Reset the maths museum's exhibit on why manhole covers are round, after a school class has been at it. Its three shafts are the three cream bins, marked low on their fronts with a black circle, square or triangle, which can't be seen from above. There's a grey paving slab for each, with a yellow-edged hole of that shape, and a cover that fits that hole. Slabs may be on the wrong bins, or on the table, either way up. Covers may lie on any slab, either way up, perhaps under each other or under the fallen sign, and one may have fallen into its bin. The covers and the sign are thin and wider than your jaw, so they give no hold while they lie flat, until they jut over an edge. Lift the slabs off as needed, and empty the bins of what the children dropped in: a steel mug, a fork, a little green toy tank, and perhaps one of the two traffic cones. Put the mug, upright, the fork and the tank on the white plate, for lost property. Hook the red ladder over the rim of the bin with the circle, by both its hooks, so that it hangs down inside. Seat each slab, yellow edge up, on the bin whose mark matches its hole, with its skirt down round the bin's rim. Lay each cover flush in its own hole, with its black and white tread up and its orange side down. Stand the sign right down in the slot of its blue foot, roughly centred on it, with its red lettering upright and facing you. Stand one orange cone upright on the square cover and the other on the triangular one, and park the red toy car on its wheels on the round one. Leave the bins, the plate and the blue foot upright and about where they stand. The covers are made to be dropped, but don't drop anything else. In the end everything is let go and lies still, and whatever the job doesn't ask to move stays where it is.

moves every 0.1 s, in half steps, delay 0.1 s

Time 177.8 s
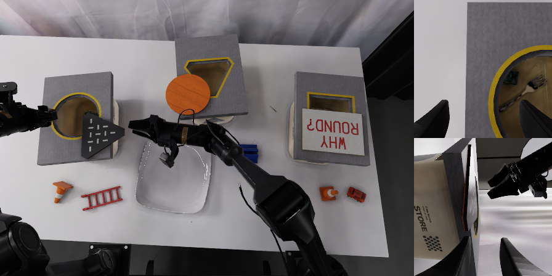C574 R447670308401503510498400507028 L382666319495587549600501510065

R498526490506490496500
R498524490506490496500
R498524490506490496500
R497524488506488496500
R498524490504492496500
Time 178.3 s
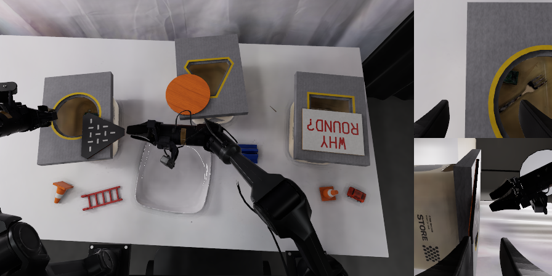C574 R445671306400503503497400501028 L382666319495587549600501510065

R500522496502494496500
R502520500
R502518502
R504518502
R504518502
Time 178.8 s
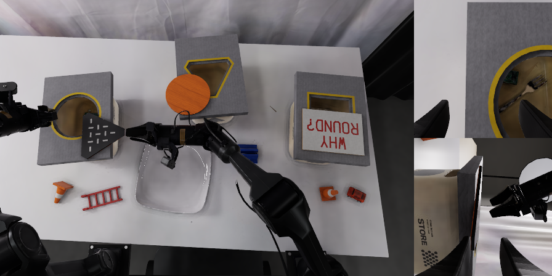C574 R445672305400503500497400499028 L382666319495587549600501510065

R504516504
R504512504
R502506502
hold
hold
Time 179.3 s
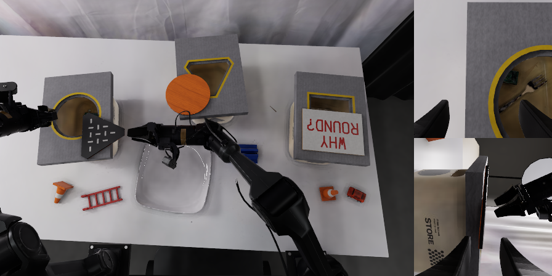C574 R445674305400505500495400500028 L382666319495587549600501510065

hold
R484502501
R470502501
R472500501
R468502500
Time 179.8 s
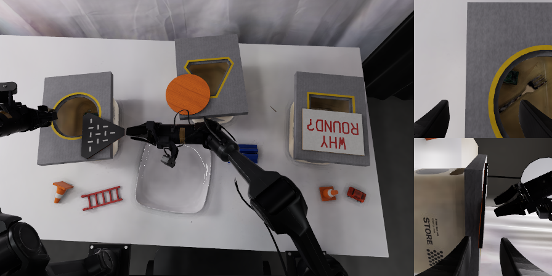C574 R443674306400504500496400501028 L382666319495587549600501510065

R466504500
R466504502
R472506501
R474504501498504498500
R476504503
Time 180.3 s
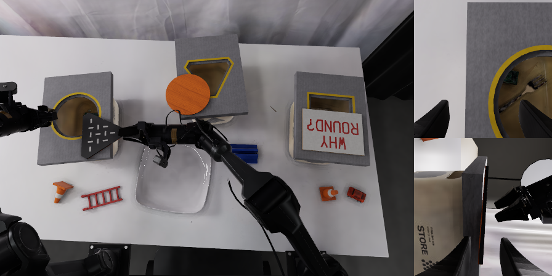C574 R438674306400504499496400501028 L382666319495587549600501510065

R476502503
R476502501
R480502501
R486502501
R490502500
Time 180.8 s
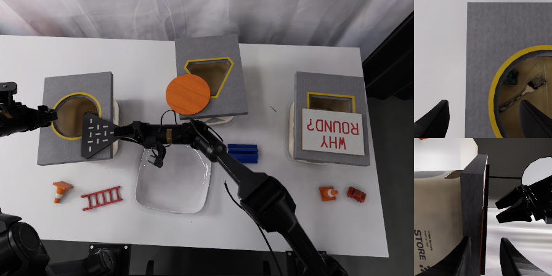C574 R435675306400504500496400502028 L382666319495587549600501510065

R492502500
R494500500
R494500500
hold
hold
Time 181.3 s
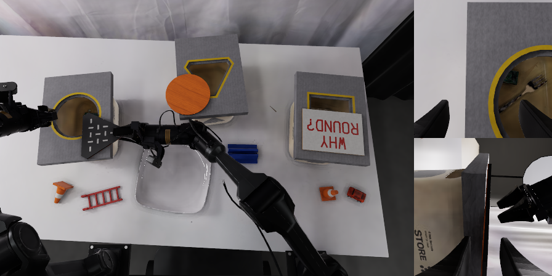C574 R434675306400504501496400502028 L382666319495587549600501510065

hold
hold
R502496500500500500494
R502490500500500500494
R502490500500500500490
R502490500500500500493
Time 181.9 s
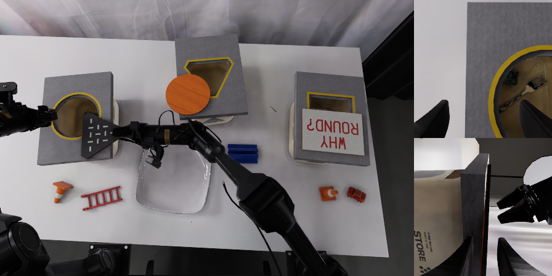C574 R434675306400505501495400502020 L382666319495587549600501510065

R502490500
R502490500
R502488500
R502490500
R502490500502500500484
R500494500502500500484
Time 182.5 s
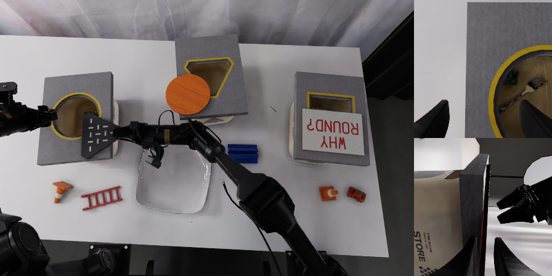C574 R434674306400505501495400502005 L382666319495587549600501510065

hold
hold
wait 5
R502478500
R502458500
R514432507496506498496
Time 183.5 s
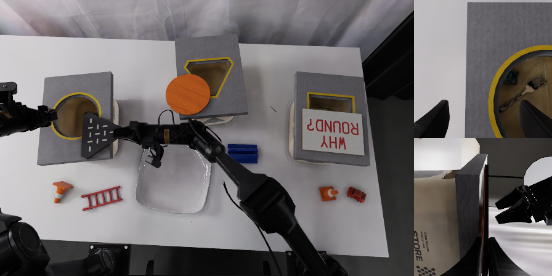C574 R434673306400506501494400501005 L382666319495587549600501510065

R527410513494512496496
R549418526488524495496
R568442537484532491496
R558474533486528491496
R564490537485532489496
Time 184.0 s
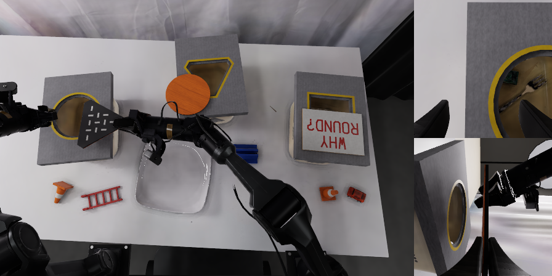C574 R442657310402511514490401508005 L382666319495587549600501510065

R572494535483536489496
R557496527488528493496
R565492529488530493496
R574492531488534493496
R561494527488530495496
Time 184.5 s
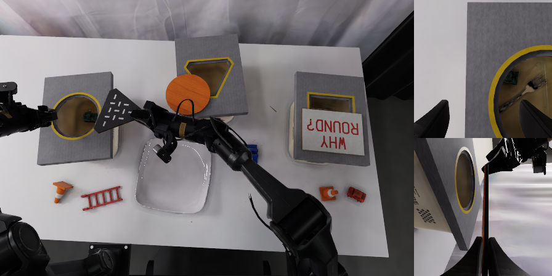C574 R455656314408521533484403517005 L382666319495587549600501510065

R569494529490532494496
R577496528490536494496
R565500523490530496496
R571498525490534496496
R577498526490536494496
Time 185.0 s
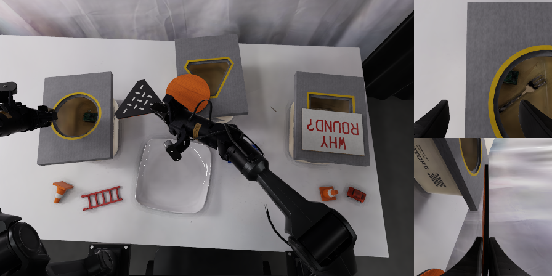C574 R468655318418527550484404525005 L382666319495587549600501510065

R567500521492532496496
R573500523492534496496
R581502522494536494496
R571502519494530494496
R577502520494534494496
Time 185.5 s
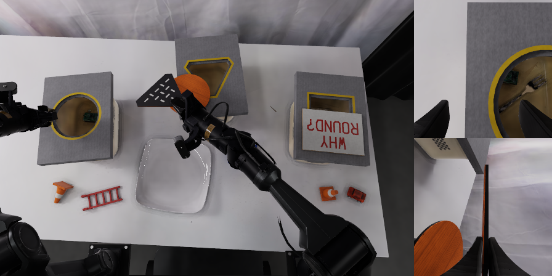C574 R482654322433533566486406532005 L382666319495587549600501510065

R585502518492536494496
R573504515494532494496
R579504516494532494496
R585504516494536494496
R575506512494532494496
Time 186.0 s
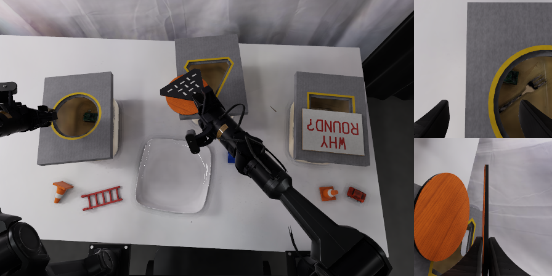C574 R496654324450537578489408537005 L382666319495587549600501510065

R581504514494534494496
R587506514494536494496
R577506510496530494496
R583506510496532492496
R585506510496534492496
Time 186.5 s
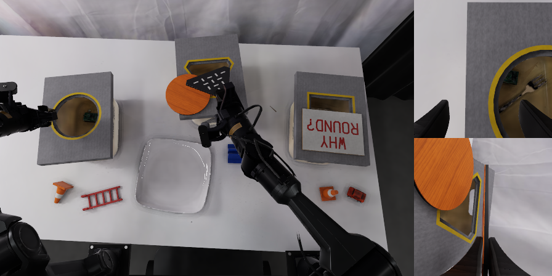C574 R511654326471541586493409541005 L382666319495587549600501510065

R576504508496532492496
R572504507496530494496
R562504505496526496496
R554504505496522498496
R546504504496518498496
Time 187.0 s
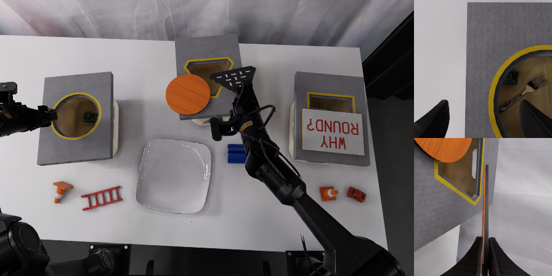C574 R523653328489544589495410544005 L382666319495587549600501510065

R538502502498516498496
R532500502498512498496
R528500503498510500496
R526498503500510500496
R526498503500510498496
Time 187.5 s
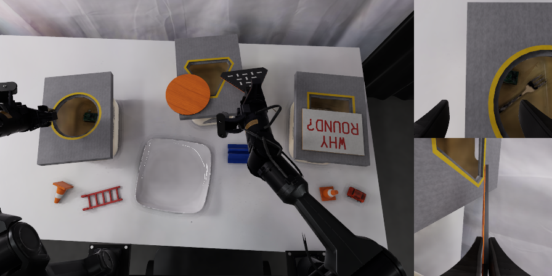C574 R529654328497545589498411545005 L382666319495587549600501510065

R524498501500510498496
R520498501500508498496
R514496503
R510496504
R508496504
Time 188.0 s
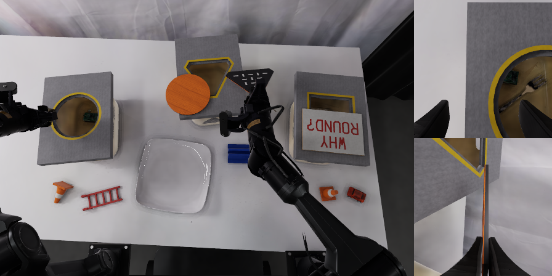C574 R531654328501546589498411546005 L382666319495587549600501510065

R506496502
R506496502
R504496502
R504496502
hold
hold
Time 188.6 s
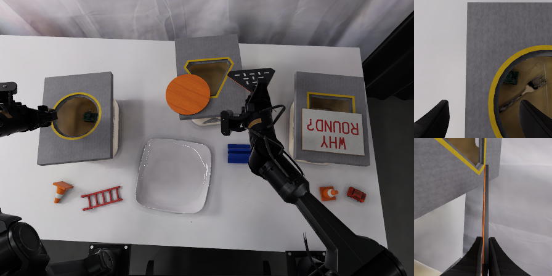C574 R532654328502545589499411545005 L382666319495587549600501510065

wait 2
L500518500
L498532500
L498532502
L498530504
L498528504
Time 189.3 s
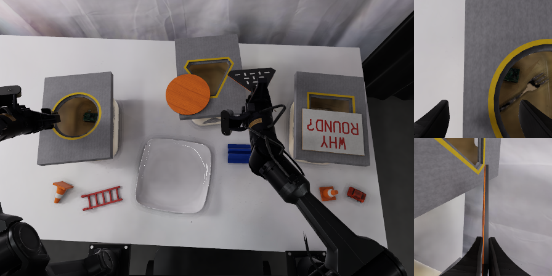C574 R532654328502545589499411545005 L383670318495587549600500509065

L498530504
L498522506
L498522506
L498524506
L498528504
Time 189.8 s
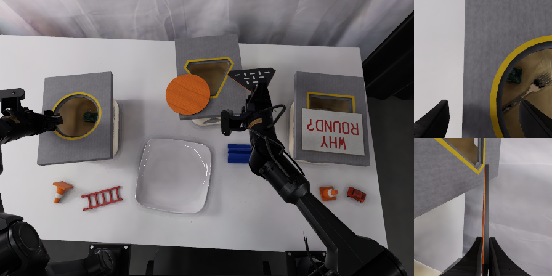C574 R532654328502545589499411545005 L382673318494587550600501510065

L498528504
L500524504
L500518504
L500514504
L498512504
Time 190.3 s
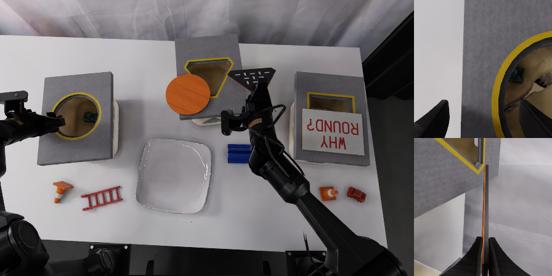C574 R532654328502545589499411545005 L382676318494587550600501510065

L498510504
L498510502
L500508502
L500504502
hold
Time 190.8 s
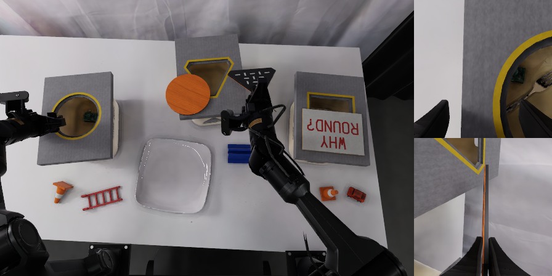C574 R532654328502545589499411545005 L382677319495587549600501510065

hold
hold
hold
L500500500498500500460
L500500500498500500460
L500500500498500500460
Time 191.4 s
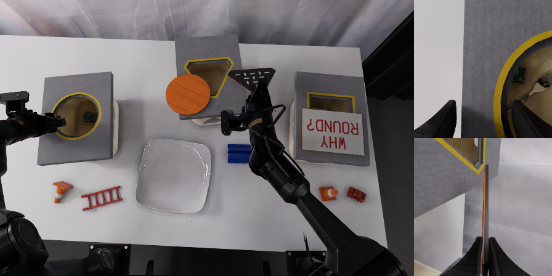C574 R532654328502545589499411545005 L382677319495587549600501510041

L500498500498500500460
L500498500498500500460
L500498500500500500460
hold
hold
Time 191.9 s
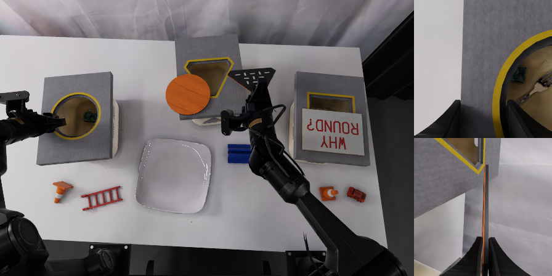C574 R532654328502545589499411545005 L382677319495587549600501510041

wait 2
L502480500
L502462500
L496446498
L490436496500498500490
L461444490502494498490
L435454483504490494490
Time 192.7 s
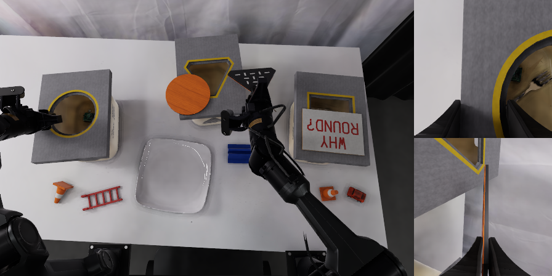C574 R532654328502545589499411545005 L381670319496588547600500509041

L431468481504488494490
L427484483506490492490
L425492484506490492490
L419494484508490490490
L439492489506492494490
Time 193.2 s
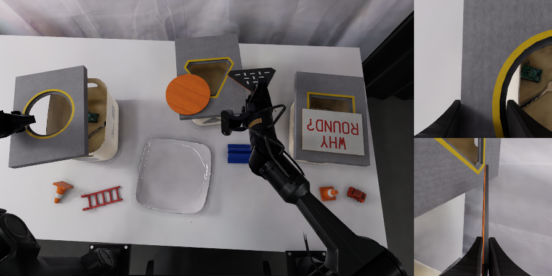C574 R532654328502545589499411545005 L365668314496588547598495518041

L441496489508494494490
L435498487508494494490
L425500486510494492490
L441498487508494494490
L441500487510494494490
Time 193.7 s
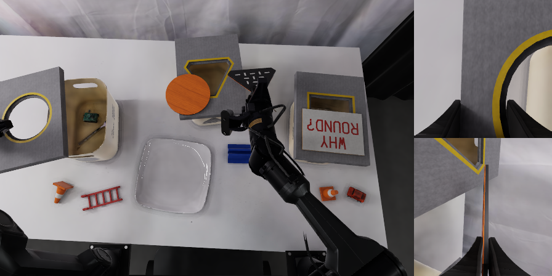C574 R532654328502545589499411545005 L350670310498587549597490523041

L435502485510494496490
L427506485512494493490
L441502487510494496490
L443508487508496498490
L441516489508498500490
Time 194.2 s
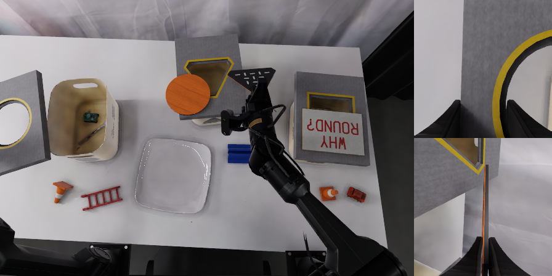C574 R532654328502545589499411545005 L338674307498585552595485527041

L433524489508500500490
L436540493506502504490
L444552499502506508490
L452558504501508512490
L459564512499508516490
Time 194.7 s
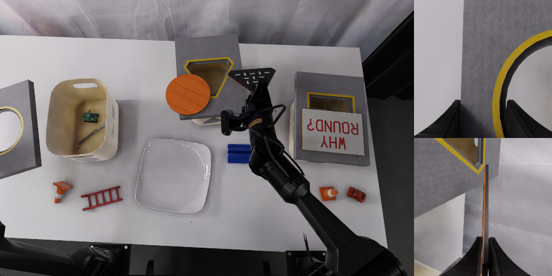C574 R532654328502545589499411545005 L327686305499586552596486524041

L465566516497508520490
L469566518495508520490
L481546515497506516490
L488544511497506512490
L492540508498504510490
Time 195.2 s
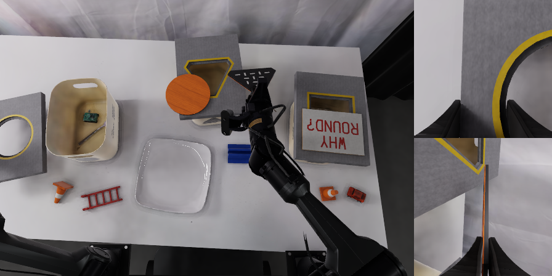C574 R532654328502545589499411545005 L322699307494587549598496519041

L490540508498504508490
L492536506498502506490
L496524506
L496516504
L496512504
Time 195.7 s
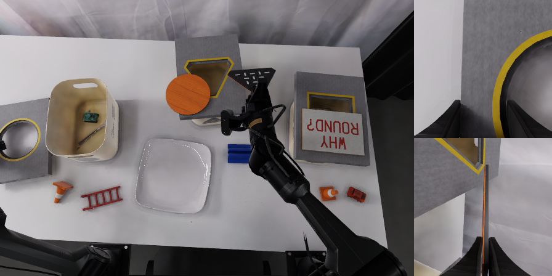C574 R532654328502545589499411545005 L321707308492588547598500517041

L498514502502500504490
L500514504
L500514504
L500514506
L500506506
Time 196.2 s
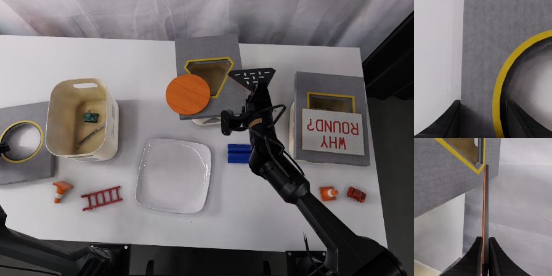C574 R532654328502545589499411545005 L321710307491588547599501517041

L500500506
L500498504
L500498504
L500498504
L500498504
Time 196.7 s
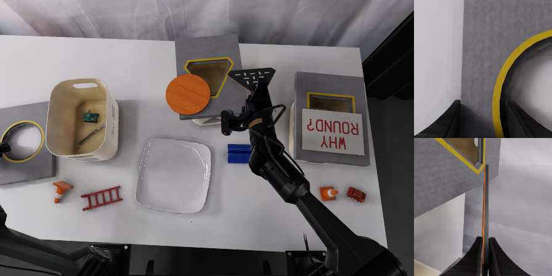C574 R532654328502545589499411545005 L321711308491588547598501517041

L500496502
L500496502
hold
L500496500
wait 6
L500498502500502500520
L500498500500502500520
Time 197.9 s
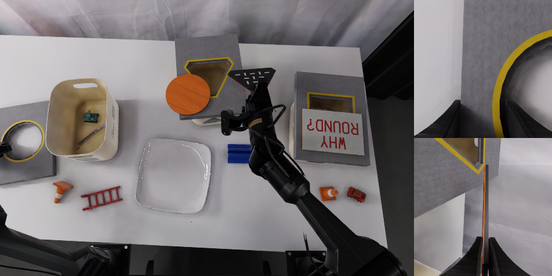C574 R532654328502545589499411545005 L321711308491587548598501518043

L500498500500502500517
hold
hold
hold
hold
hold
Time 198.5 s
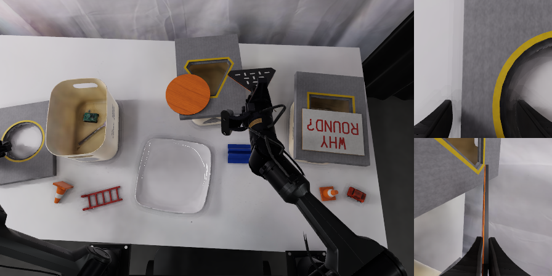C574 R532654328502545589499411545005 L321711308490587548598501517060

hold
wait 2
L500478498
L502454498
L512428501498502500500
L520408505496504502500
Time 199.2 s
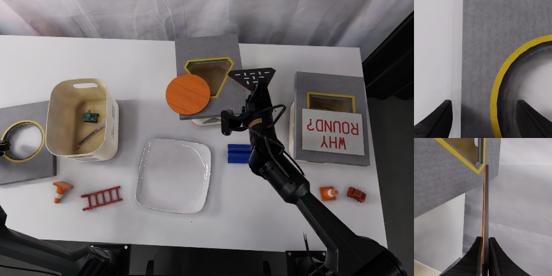C574 R532654328502545589499411545005 L321706309492587548599501516060

L551404520494516506491
L582408534490526510491
L592428542491532512489
L590448538492530510493
L582464530492526508500
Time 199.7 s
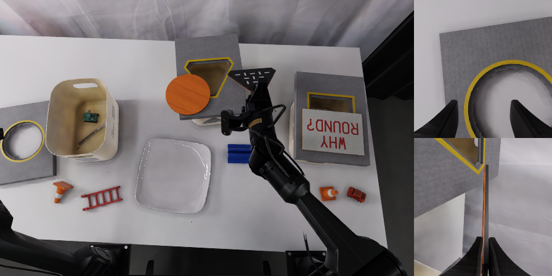C574 R532654328502545589499411545005 L334687316494588547600508500046

L557480515492518506500
L557482515494520508494
L565480519494522508494
L575474524494526510500
L559480519496520508500
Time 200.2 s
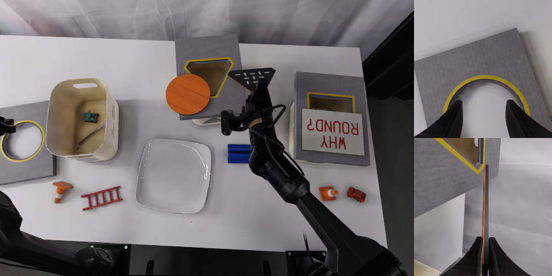C574 R532654328502545589499411545005 L347681321496589546598513484040

L559480517496520510494
L565480519496522510494
L573476521497526512500
L559482517496520510500
L561484517498520510500
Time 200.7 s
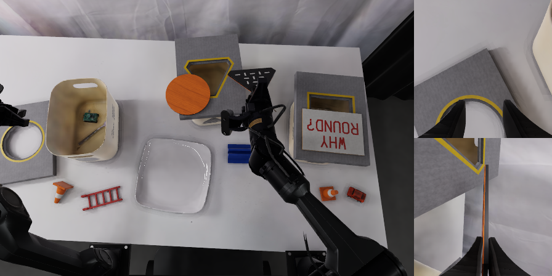C574 R532654328502545589499411545005 L360675327497588547593520468035

L565484517498522510500
L573480521499526512500
L559484519498520510500
L561486517500520510500
L565486519501522512500
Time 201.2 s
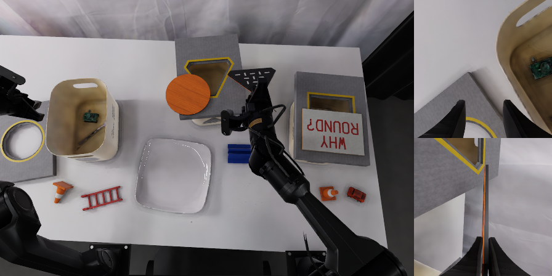C574 R532654328502545589499411545005 L373671332499588547586525455035

L573484523501526514500
L559490519501520512500
L559496519503520512500
L563498521505522512500
L573500527505526516500
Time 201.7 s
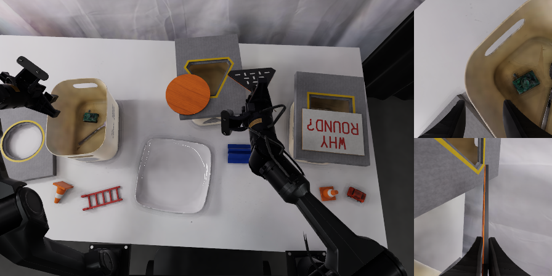C574 R532654328502545589499411545005 L387668336501588548576531442035

L555502521505520512500
L537530514502514510500
L524558507500508506500
L516568505500506506500
L514574489490504502500
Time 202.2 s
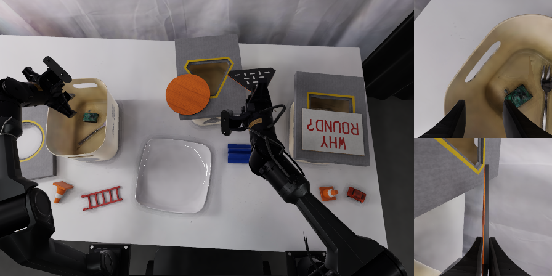C574 R532654328502545589499411545005 L396674338502587548566535434035

L511578473482502497500
L506576468478500495500
L506582458472500495500
L508586448468502494500
L506574450470500493500
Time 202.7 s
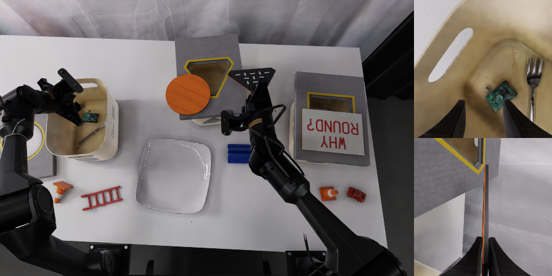C574 R532654328502545589499411545005 L398686333505593538566525429035

L506572450470500493500
L504566454472500495500
L502562456474500495500
L502556460478500497500
L500542468482500497500
